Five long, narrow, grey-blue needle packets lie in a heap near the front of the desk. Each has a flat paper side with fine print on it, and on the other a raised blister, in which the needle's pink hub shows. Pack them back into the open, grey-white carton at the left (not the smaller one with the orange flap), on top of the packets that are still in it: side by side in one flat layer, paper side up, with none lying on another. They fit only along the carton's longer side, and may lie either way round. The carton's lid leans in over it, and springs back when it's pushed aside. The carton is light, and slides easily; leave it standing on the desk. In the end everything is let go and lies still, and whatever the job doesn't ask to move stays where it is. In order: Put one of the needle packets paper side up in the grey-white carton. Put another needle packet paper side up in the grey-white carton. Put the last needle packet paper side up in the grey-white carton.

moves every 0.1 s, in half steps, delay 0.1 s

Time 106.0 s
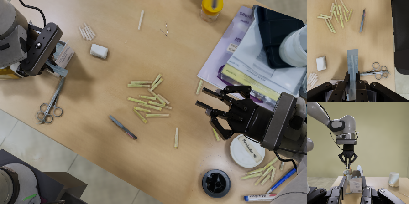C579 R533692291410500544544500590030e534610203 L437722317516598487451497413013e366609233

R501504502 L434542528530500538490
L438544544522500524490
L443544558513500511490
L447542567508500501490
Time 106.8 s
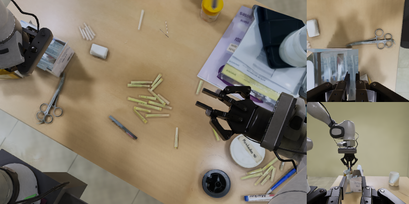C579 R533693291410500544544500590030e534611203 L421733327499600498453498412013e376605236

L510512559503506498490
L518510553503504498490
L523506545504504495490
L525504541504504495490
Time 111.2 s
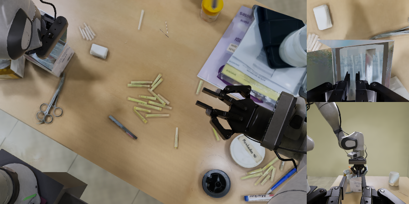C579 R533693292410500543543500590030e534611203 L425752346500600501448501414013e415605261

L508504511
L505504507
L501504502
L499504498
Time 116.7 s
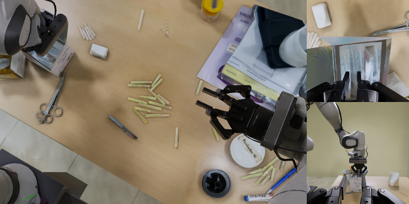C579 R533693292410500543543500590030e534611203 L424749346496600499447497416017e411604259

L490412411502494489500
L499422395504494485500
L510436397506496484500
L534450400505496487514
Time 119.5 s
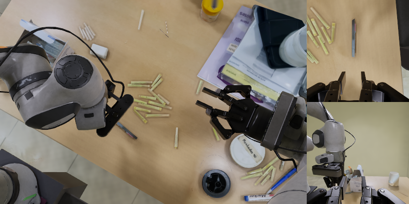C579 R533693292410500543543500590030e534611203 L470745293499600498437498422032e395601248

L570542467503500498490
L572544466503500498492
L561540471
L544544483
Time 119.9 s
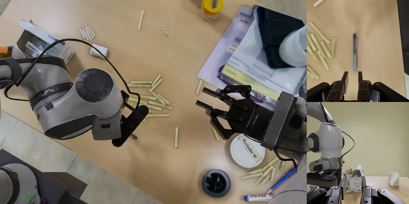C579 R533693292410500543543500590030e534611203 L480750287498600498436497423021e407601249

L530544493
L519544499
L514540500
L513532501
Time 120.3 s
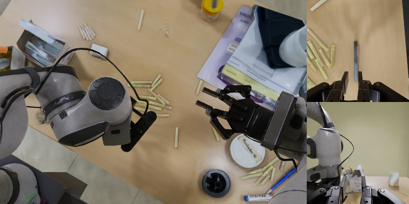C579 R533693292410500543543500590030e534611203 L482755286498600498436497423021e416602249

L513528501
L513524501504502495500
L514522500504502495500
L513522498504502495500
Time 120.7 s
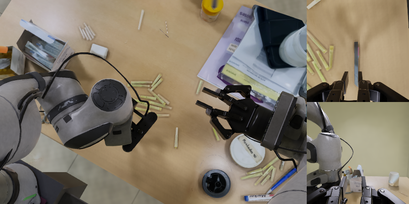C579 R533693292410500543543500590030e534611203 L483760286498600498436497423021e422603248

L512518499
L510512500
L510506500
L510502500
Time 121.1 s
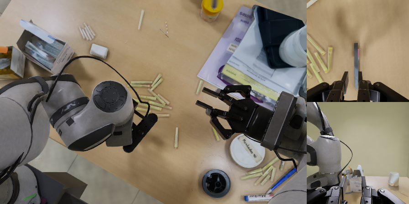C579 R533693292410500543543500590030e534611203 L483762285498600498436497423021e425604248

L510500500504500495500
L509500499
L506502498
hold
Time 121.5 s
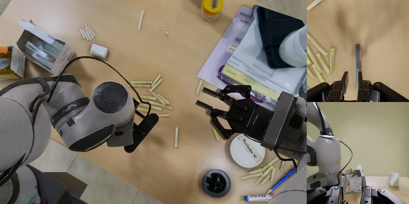C579 R533693292410500543543500590030e534611203 L484761286499600499436499423021e425604248

L496502498
L494502499
L496500501
hold
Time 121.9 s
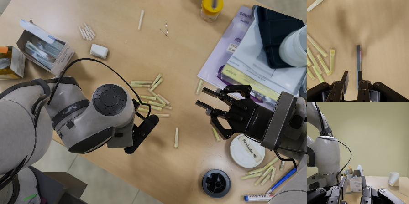C579 R533693292410500543543500590030e534611203 L484762285500600500436500423021e426604248

hold
hold
hold
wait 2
L500510500500500500478
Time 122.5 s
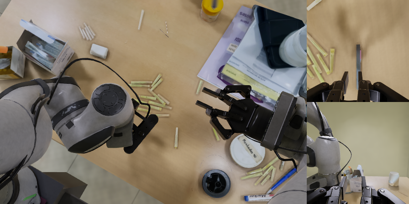C579 R533693292410500544544500590030e534611203 L484762286500600500436500423021e426604248

L502522499500500500478
L501534502500500500481
L501544502501502502491
L501538504
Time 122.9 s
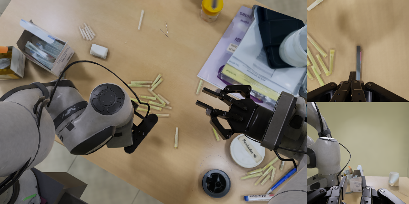C579 R533693292410500544544500590030e534611203 L484764285501600499437500422000e428605247

L500528507
L504516509
L507508510
L507512510
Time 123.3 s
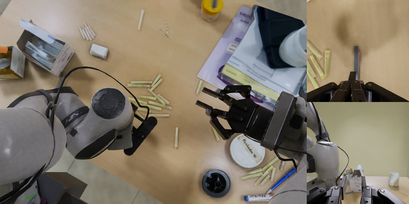C579 R533693292410500544544500590030e534611203 L484767285500600500437500423000e433607247

L505516507
L502520503
L501520502
L501514502
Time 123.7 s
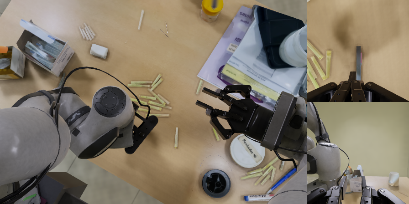C579 R533693292410500544544500590030e534611203 L484769285500600499437500423000e434608247

L501510502
L499506498
L495502493
L492502489
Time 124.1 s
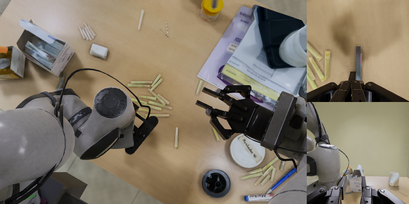C579 R533693292410500544544500590030e534611203 L484770285500600500436500423000e436608247

L488502487
L484502482
L483500480
L486500480
L491498484
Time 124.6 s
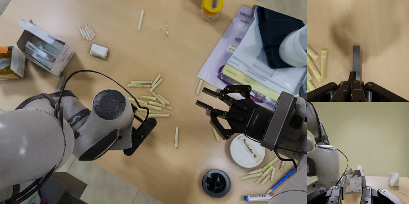C579 R533693292410500544544500590030e534611203 L482771285499600500436499423000e436608247

L493476483500500500530
L496456483500500500530
L494442482499498498527
L491434474496496498518
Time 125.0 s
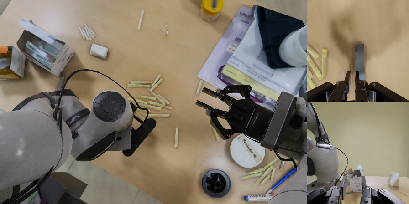C579 R533693292410500544544500590030e534611203 L483768286499600503435502424021e433607247

L486448470493496500509
L483462470493496500500
L485478472493496500500
L484488474494498502500
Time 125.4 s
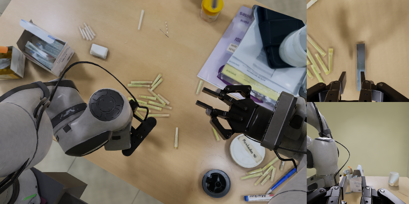C579 R533693292410500544544500590030e534611203 L483763285501600502435502424030e426605247

L485492476495498503500
L486492478495498503500
L492492481
L495492489
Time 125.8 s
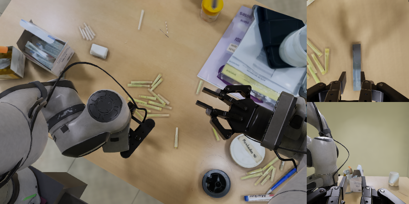C579 R533693292410500544544500590030e534611203 L482762283500600500436500423030e424604247

L497494495
hold
hold
hold
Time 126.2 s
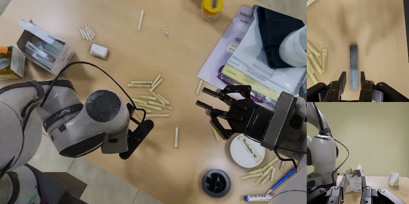C579 R533693292410500544544500590030e534611203 L481761282500600499436499423030e422603248

hold
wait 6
L502530503
L502556503
L503564505
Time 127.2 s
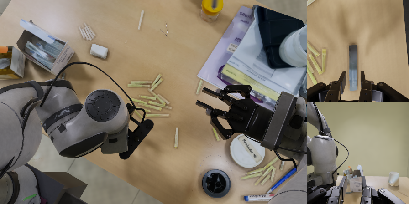C579 R533693292410500544544500590030e534611203 L481762281500600498437498422030e423604247

L505566514507504503500
L504554522508504501500
L506540525507504500500
L506528523506504498500
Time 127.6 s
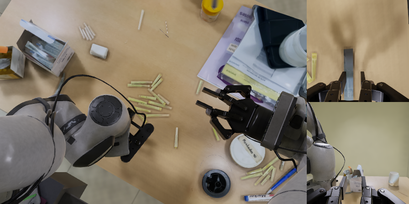C579 R533693292410500544544500590030e534611203 L481770279499600498437497422030e433607245

L505520521505504497500
L506514518
L504512517
L504510517
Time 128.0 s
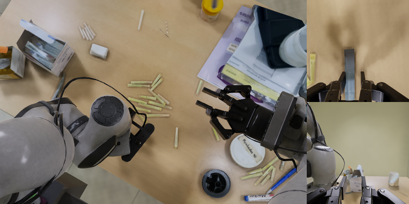C579 R533693292410500544544500590030e534611203 L481772280499600498437498423030e437608245

L504508517
L504506517
L503506515
L502506513504502499470
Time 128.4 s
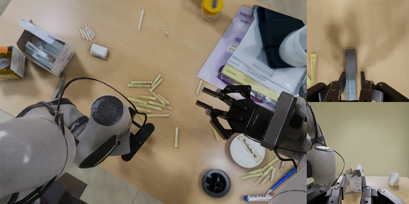C579 R533693292410500544544500590030e534611203 L481772281500600499436499423030e437609246

L501506509503502500470
L501504504500500500472
L498502501500500500482
L497502500500500500487
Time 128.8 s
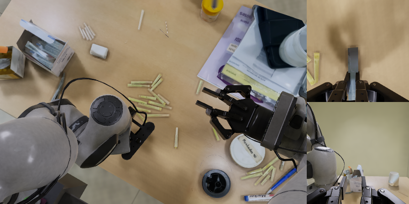C579 R533693292410500544544500590030e534611203 L482773282500600500436500423013e438609246

L497502500501500502487
L497502500501500502487
L497502500
L497502500
L497502500
L497502500
L498474504
L499444506
L485416513
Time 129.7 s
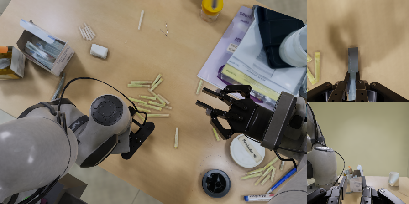C579 R533693292410500544544500590030e534611203 L482772284499600502435501424013e437609246

L473394507493494497490
L449398504488490497490
L430410501485486493490
L421422503484486492490
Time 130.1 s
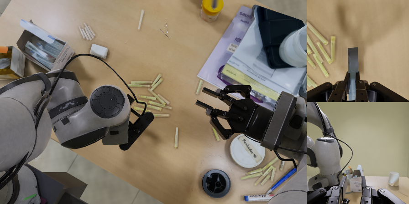C579 R533693292410500544544500590030e534611203 L479762292496600506435502424013e424604248

L440442491487490492490
L442444498490490493490e350494507
L440444501491490494490e355500493
L429442514495490496490
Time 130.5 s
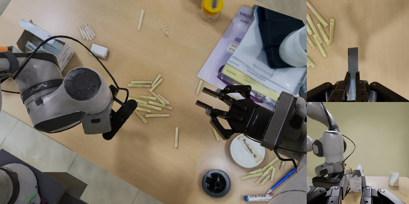C579 R533693292410500544544500590030e534611203 L468754296498600502439500421013e404602252

L447450508495492496490
L444446511497494495490
L441444513497494495490
L429440521498496497490
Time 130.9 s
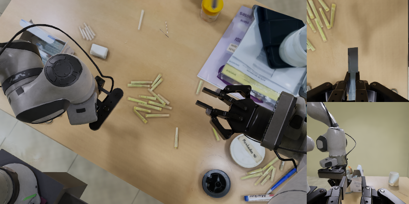C579 R533693292410500544544500590030e534611203 L459750300498600501442500418013e391602251

L445448512
L442446515497498495490
L437446515497498495490
L426444524498496497490
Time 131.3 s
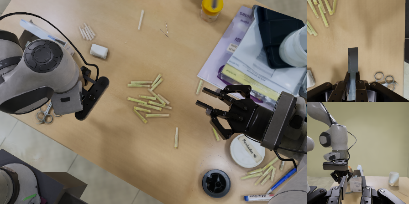C579 R533693292410500544544500590030e534611203 L452745305498600501444500417013e382604247

L443452516
L440450523
L437450528499498496490
L425448536499496498490
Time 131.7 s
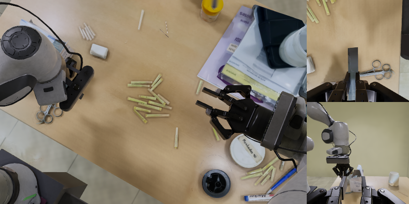C579 R533693292410500544544500590030e534611203 L444740309499600500447500415013e373606242

L441456528
L438462534e436532472
L437470543e447526481
L428474554
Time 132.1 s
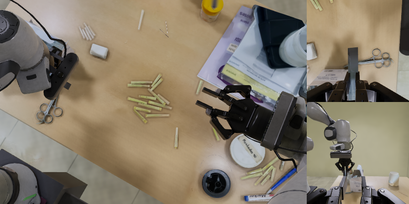C579 R533693292410500544544500590030e534611203 L435735315499600500449500414013e367608238

L443478541
L445486547
L444494552
L439500563
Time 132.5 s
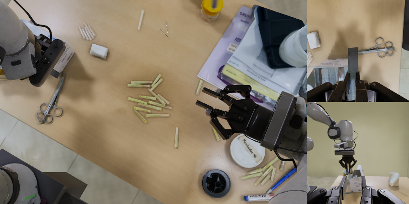C579 R533693292410500544544500590030e534611203 L428734323501600500449501414013e365609238

L450500553
L468504555
L488504553
L498506553
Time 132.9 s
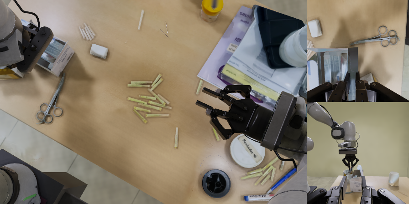C579 R533693292410500544544500590030e534611203 L421734330500600500449500414013e366609241

L501506543
L506504535
L508504529
L510502525
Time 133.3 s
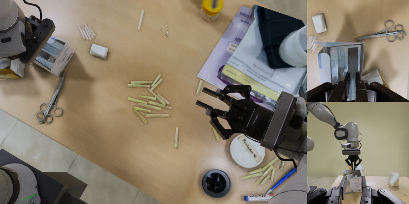C579 R533693292410500544544500590030e534611203 L421735336499600501448500414013e371607247

L511502522
L511502522
L510502520
L508502519
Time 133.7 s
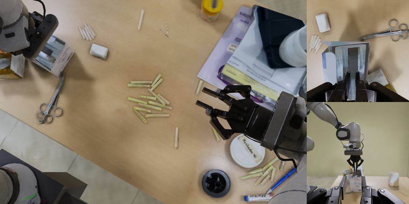C579 R533693292410500544544500590030e534611203 L423735340498600501448500415013e375606250

L507500513
L504500509
L503500505
hold
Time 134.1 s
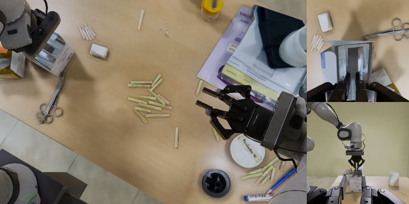C579 R533693292410500544544500590030e534611203 L423736341498600501448499415013e377606252

hold
hold
hold
hold
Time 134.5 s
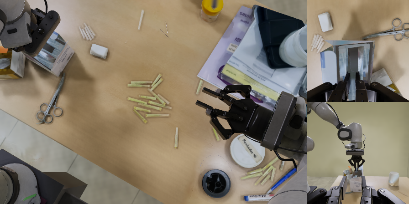C579 R533693292410500544544500590030e534611203 L423736341498600500448499415013e377606252

L503498498
L503498498
L503498498
L502498496
L502498496
L502520499
L498540501
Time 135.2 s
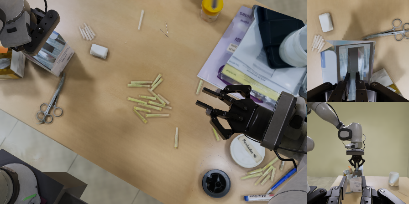C579 R533693292410500544544500590030e534611203 L424736342499600500448500415013e377606253

L498540501
L494548502
L492548503501502504490
L492548503
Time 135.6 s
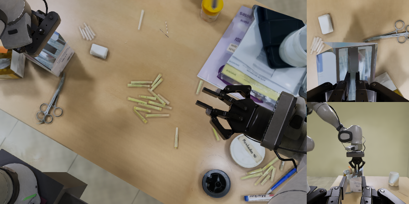C579 R533693292410500544544500590030e534611203 L425741342503600499448500415013e380606256

L490544503502502506490
L488538501503502508490
L487532502503500508490
L487528502503500508490
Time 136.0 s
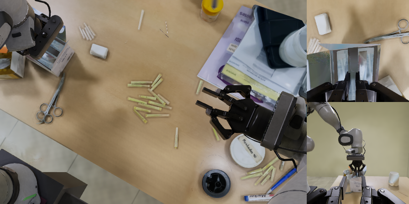C579 R533693292410500544544500590030e534611203 L425746342503600498447500415013e385605260

L488526504503500505490
L490524503503500505490
L488522501503500505490
L490514500503500505490
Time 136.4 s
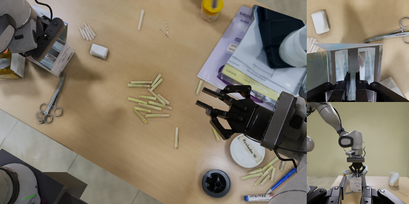C579 R533693292410500544544500590030e534611203 L425750342502600498447500415013e388605262

L491508501503500505490
L490504503503500505490
L490502503503500505490
L490502503503500505490
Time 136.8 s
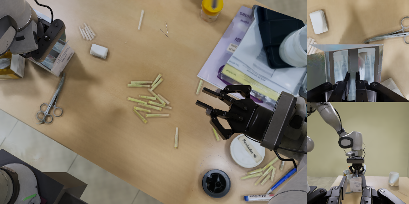C579 R533693292410500544544500590030e534611203 L425751342502600498447500415013e388605263

L491502504503500505490
L490502503503500505490
L493502500
L496500501
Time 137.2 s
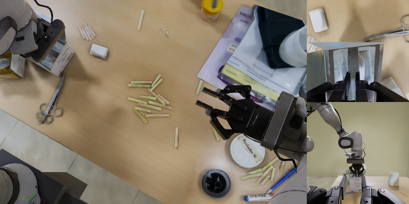C579 R533693292410500544544500590030e534611203 L424751342501600499447500415013e390605263

hold
hold
hold
L504500499
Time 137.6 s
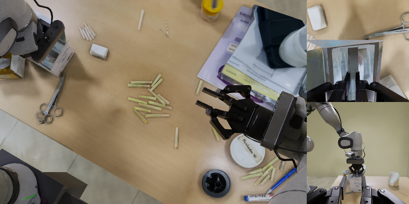C579 R533693292410500544544500590030e534611203 L423751342499600500447500415013e391605262

L504500499
L504500499
L504500499
L504500499
hold
L504504499
L504506499
L503508500
L500510500
L500508500
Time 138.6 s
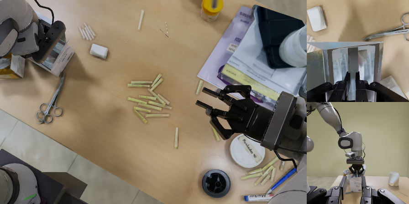C579 R533693292410500544544500590030e534611203 L424752342500600500447500415013e392605263

L500506500
hold
hold
L500502500500498500514
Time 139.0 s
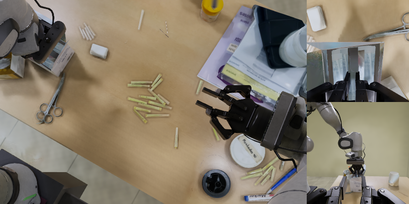C579 R533693292410500544544500590030e534611203 L424752342500600500447500415013e392605263

L500502500500498500505
L500502500500500500505
hold
hold
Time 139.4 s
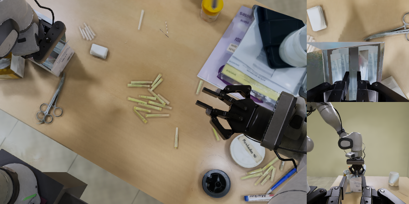C579 R533693292410500544544500590030e534611203 L424752342500600500447500415017e391605263

hold
hold
hold
hold
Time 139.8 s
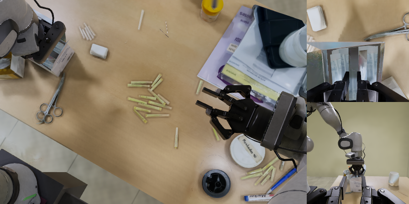C579 R533693292410500544544500590030e534611203 L424752342500600500447500415017e390605264

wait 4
L499498498
L499496498
L499492498
L497490500
L496472498
L493466497
L492446496
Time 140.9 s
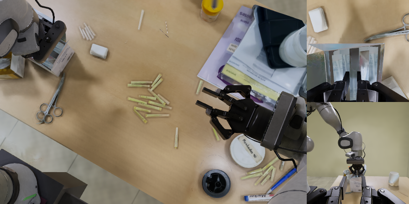C579 R533693292410500544544500590030e534611203 L424750342500600501447501416017e390605262

L480434475
L473422455
L474408440499498496540
L482398427499498491540
